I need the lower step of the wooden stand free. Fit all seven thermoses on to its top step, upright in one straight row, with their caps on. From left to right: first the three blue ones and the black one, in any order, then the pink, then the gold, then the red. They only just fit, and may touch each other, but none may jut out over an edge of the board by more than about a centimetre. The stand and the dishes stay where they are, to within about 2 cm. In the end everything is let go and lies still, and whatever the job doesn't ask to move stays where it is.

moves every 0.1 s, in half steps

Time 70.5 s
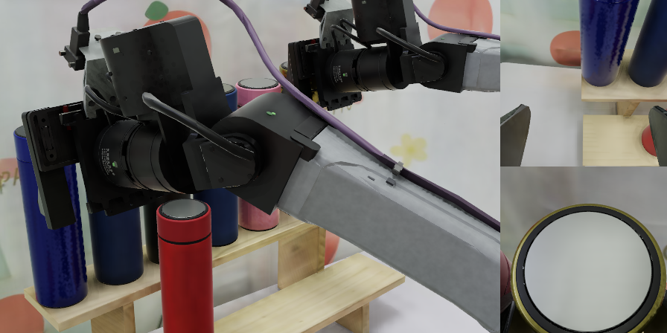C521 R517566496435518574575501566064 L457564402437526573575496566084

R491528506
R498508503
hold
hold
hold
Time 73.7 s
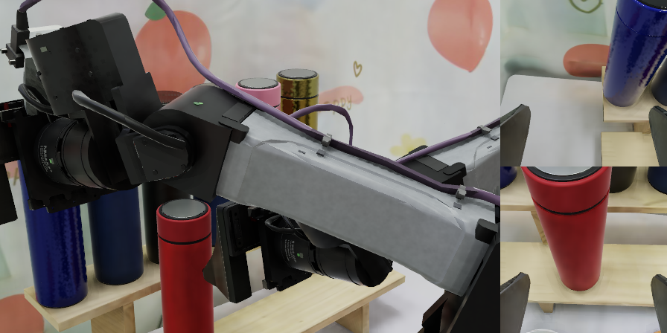C521 R496591420433513573574503567086 L444563403438527574576497565084

R460536493501510506500
R466522512502506497500
R466512519504502491500
R472506521503502492500
R479506512503498492500
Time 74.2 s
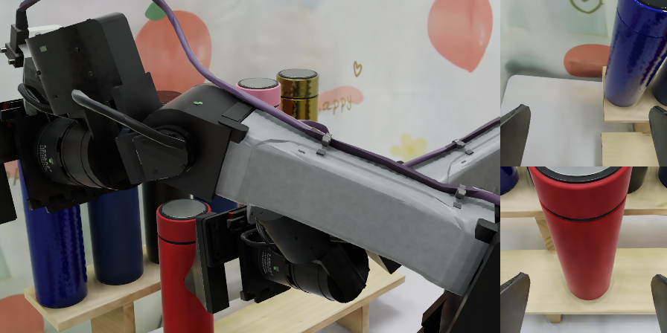C521 R492593421435513575576504565086 L444563403438527574576497565084

R484512501503498492500
R486514495503496492500
R488514496503498492500
R488514496503498492500
R490512497503498492500
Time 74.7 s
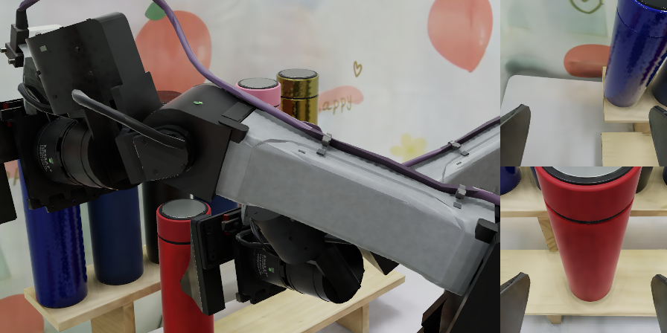C521 R491594421434513574575503566086 L444563403438526574576497565084

R494508501502498494500 L500504500
R499504502
hold
hold
hold
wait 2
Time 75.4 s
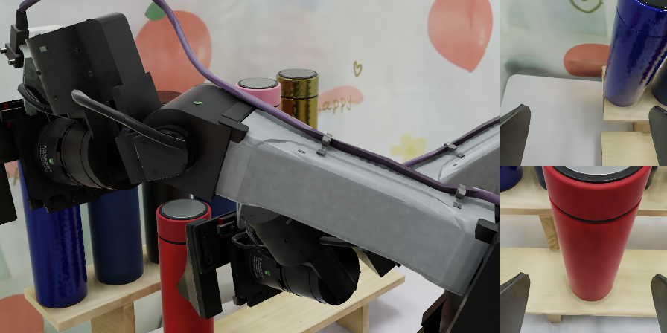C521 R490595421434514574575501567086 L444563403438527574576497565084

hold
hold
hold
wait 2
R494500508
R488498516
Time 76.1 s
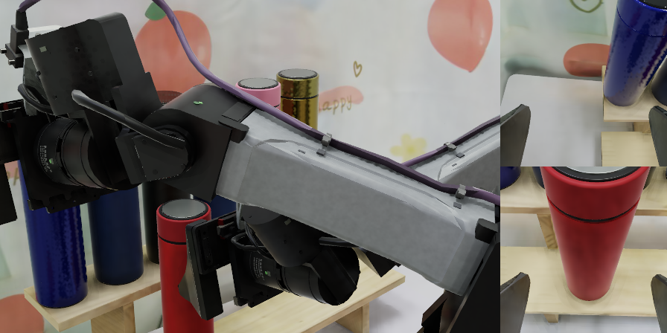C521 R490595422434515574575500566086 L444563403438527574576496565084

R472498534497502498500
R456496545
R450496550494498498500
R452500547494496495500
R459500531494494498500
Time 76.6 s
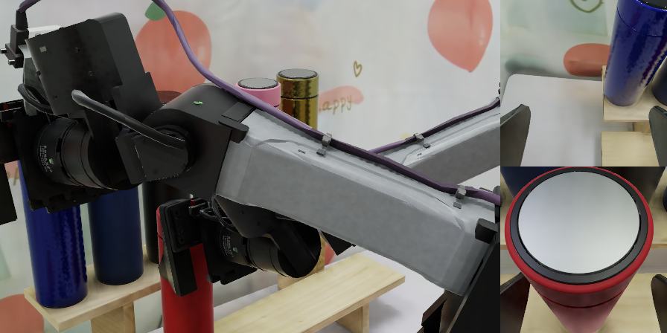C521 R483595432437518576577501564086 L444563403438527574576496565084

R466500519496494499500
R482504504497494498489
R488502496498494499489
R494500495500496500493
R496498495
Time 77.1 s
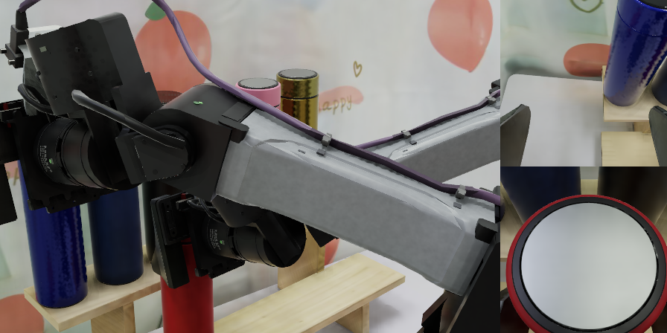C521 R480596434436520574576500565075 L444563403438527574576496565084

R495498496
R495498496
R495498496499498502460
R497498498499500502460
R497498498499500502460
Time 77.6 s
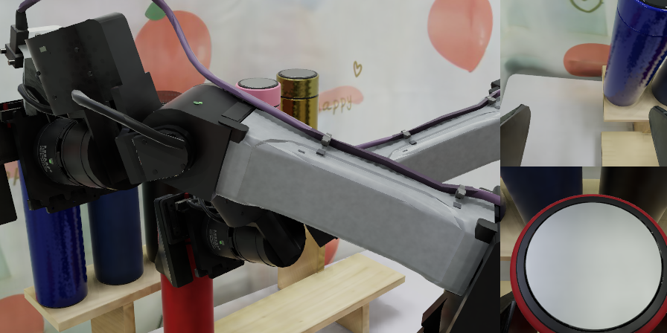C521 R479596434435520574575500566064 L444563403438527574576496565084

R498496499499500502460
R498498499499500502460
R501478498
R504460498
R511412496
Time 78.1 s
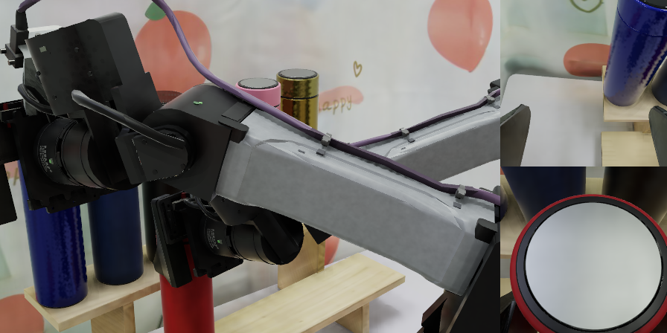C521 R479595434435522573574498567064 L444563403438527574576496565084

R518364496500502507490
R521334498500504510490
R528332499500504510490
R533364500502504504490
R533396500504504498490
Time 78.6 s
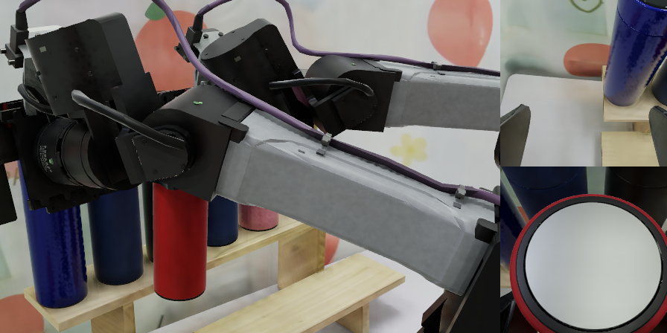C521 R479567433433519572574505567064 L444563403438527574576496565084

R532424504505506494490
R531434509506506492490
R541444526505506494490
R550452543504506495490
R568464559504506498490
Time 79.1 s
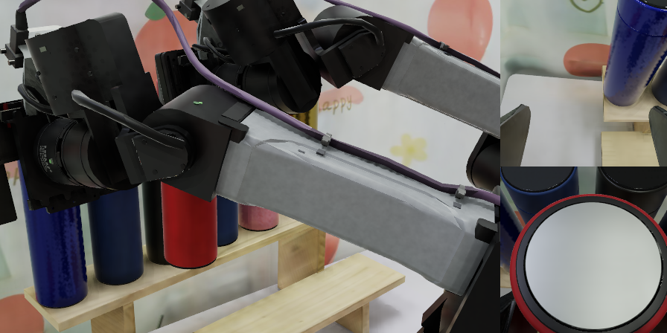C521 R482557435434522572574499567064 L444563403438527574576496565084

R579464572
R603450586503504510490
R612418590500502523490
R622406597501502531490
R627412601501500531490
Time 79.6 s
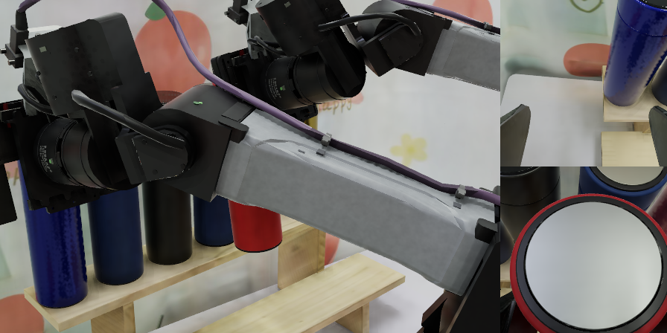C521 R500559452438527574575493565064 L444563403438527574576496565084

R627428601504500528490
R619438598505496524490
R613446593506494522490
R610450590507492520490
R602452587509488522490
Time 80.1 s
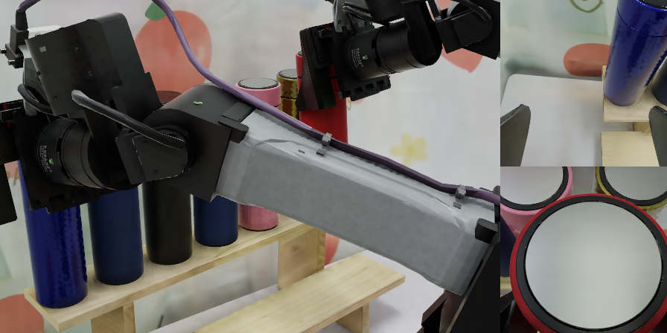C521 R526557476442528576579495561064 L444563403438527574576496565084

R595452587510484523490
R577454581510480523490
R561454576513476522490
R521462568515472524490
R489468564518472523490
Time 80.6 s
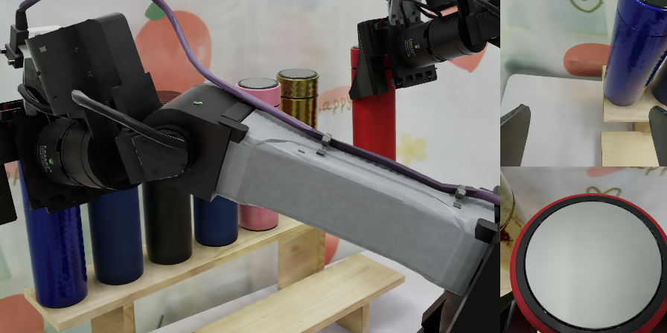C521 R546561498443531576580501560064 L444563403438527574576496565084

R464472548522474521490
R450476540521480518490
R453478529524488515490
R461470525525496516490
R474456518527500518490
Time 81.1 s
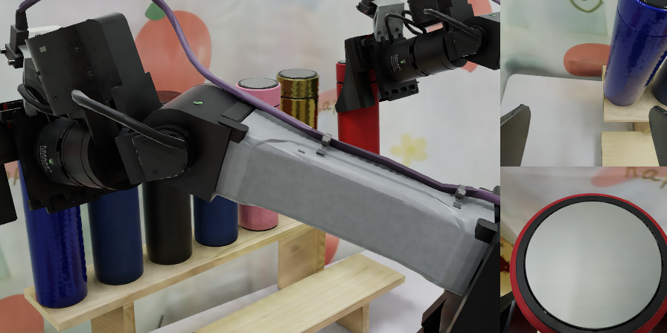C521 R541568505438532572576502565064 L444563403438527574576496565084

R482444511527500518490
R487438508525500516490
R491440508524500515490
R492444507521500516490
R492444507521500516490
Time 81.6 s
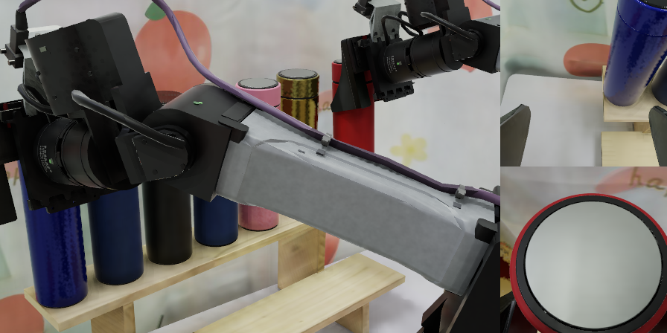C521 R539567506437529572575501566064 L444563403438527574576496565084

R494446505521502516490
R495452504518502513490
R499458502514502511490
R504460501513502510490
R506468499510500507490
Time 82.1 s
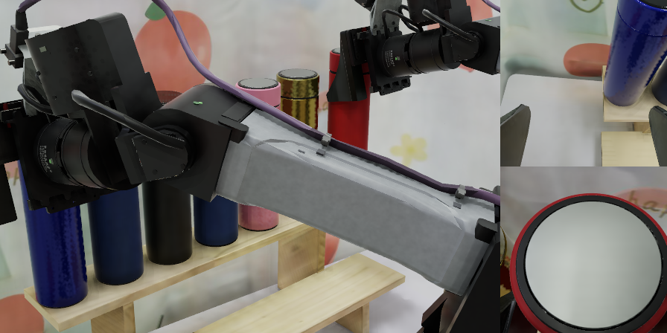C521 R538563506436521574575500566064 L444563403438527573576496565084

R504480498506500505490
R503494500
R500506503
R500512503
R500510503
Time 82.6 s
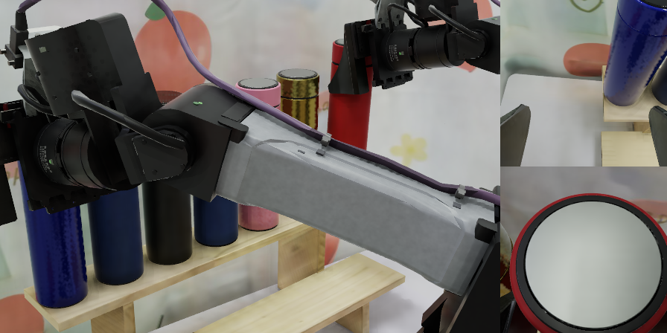C521 R538560506435518574575500566064 L444564403438527573576496565084

R499508502
R497506500
R497506500
R499506502
R499506502
R497506500
R492512501
R486518505
R477530510
R466538515
R462536517
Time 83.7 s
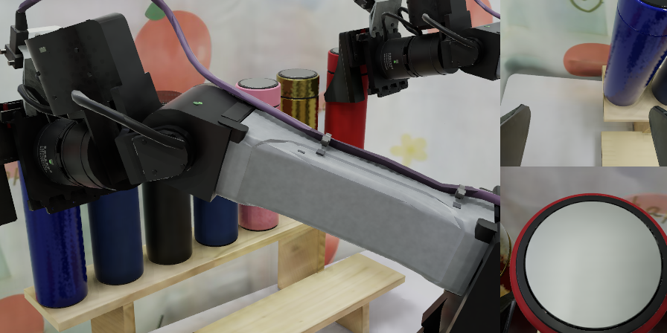C521 R536565506435520573575500566064 L444564403438527573576496565084

R467530517
R476516519
R480508517
R485502514
R487502510
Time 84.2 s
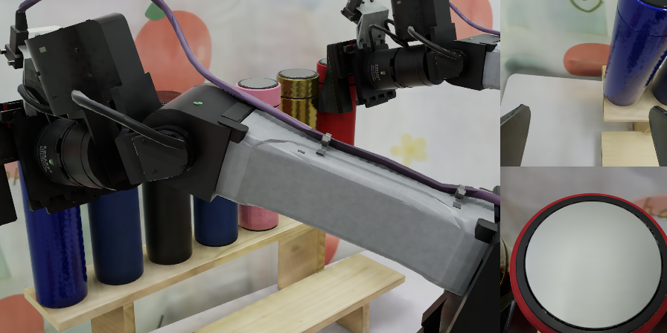C521 R533568508435520573575500566064 L444564403438527573576496565084

R490504507
R491504506
R491506506
R491506506
R494506505
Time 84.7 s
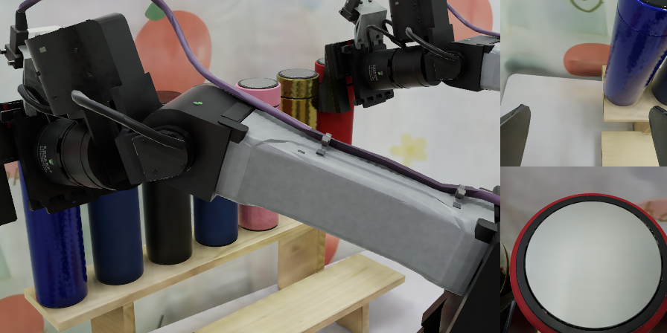C521 R532569509435519574575499566064 L444564403438527573576496565084

R498504503
hold
hold
hold
hold
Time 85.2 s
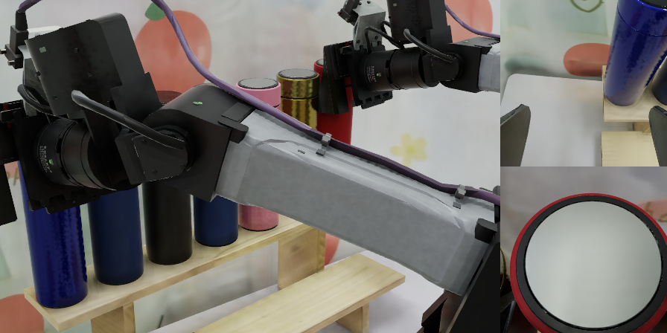C521 R532569509436519574575499566064 L444564403438527573576496565084

R498500499497500500514
R498500499497500500509
R498500499497500500508
R502510497
R504514495494498495500
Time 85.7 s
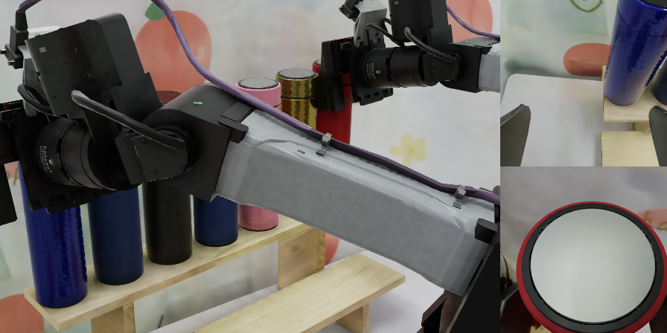C521 R532567510435516575576501565073 L444564403438527573576496565084

R504514495494498495500
R504514495495498494500
R520508477493498492500
R536504459493498492500
R553494437495498494500
R569482419
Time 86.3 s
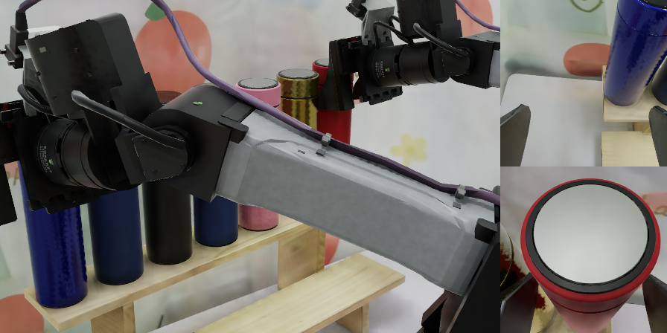C521 R536565505435518574576500566073 L444564403438527573576496565084

R594484413
R613500417495500494500
R623516457492500491507
R624524491493498490507
R612532512492494487510
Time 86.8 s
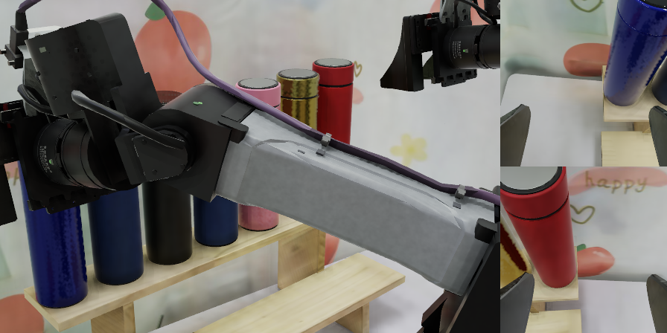C521 R561556497441513580581501559080 L444564403438527573576496565084

R592536512492484487506
R561530496493478490505
R539518485495476494500
R508512476496476495500
R494506475498478496500
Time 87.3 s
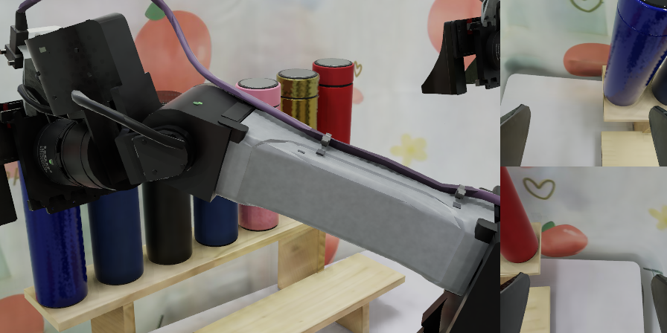C521 R575559501440518578580501561086 L444564403438527573576496565084

R490504480501484496500
R494504485500488497500
R496506489500492497500
R497506490500492497500
R499504492501494498500
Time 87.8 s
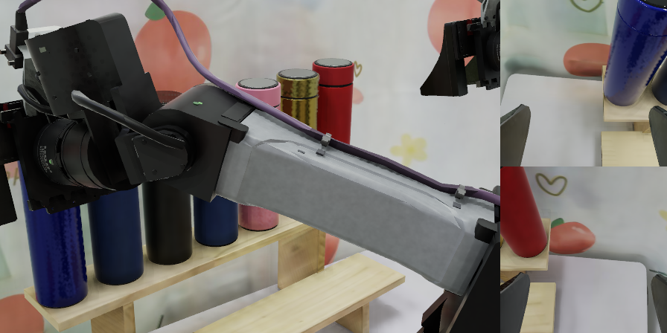C521 R574559499437519575576501565086 L444564403438527573576496565084

R500502493
R501502496
R501502496
R501504498
R500504500
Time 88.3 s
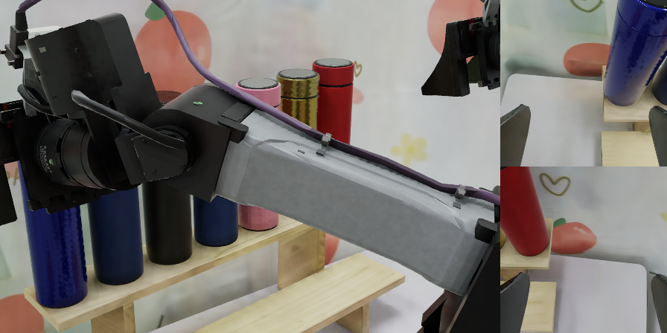C521 R574559498435518574575500566086 L444564403438527573576496565084

R502506501
R500508503
R500508503
R500508503
R500504503
hold
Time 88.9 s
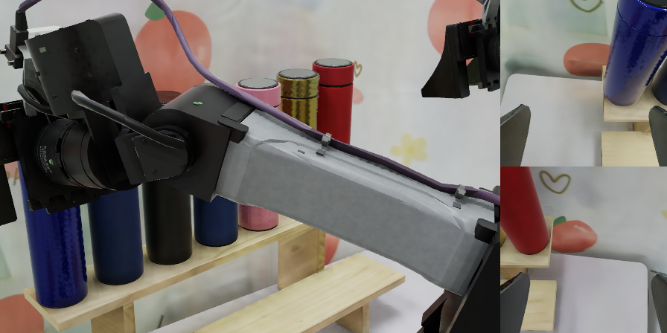C521 R574560498435519574575500566086 L444564403438527573576496565084

hold
hold
hold
hold
hold
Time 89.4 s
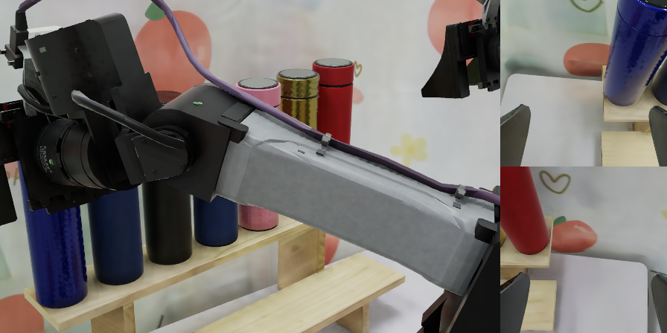C521 R574560498435519574575500566086 L444564403438527573576496565084

hold
hold
hold
hold
hold
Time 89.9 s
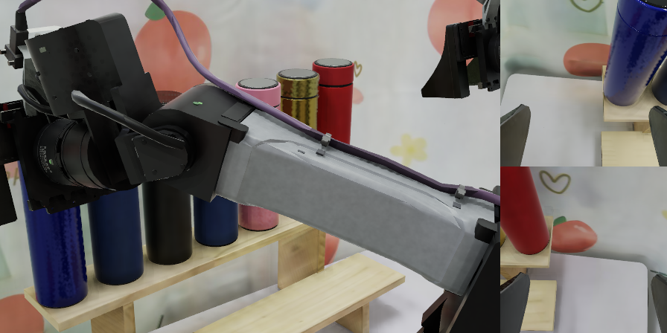C521 R574560498435519574575500566086 L444564403438527573576496565084

done
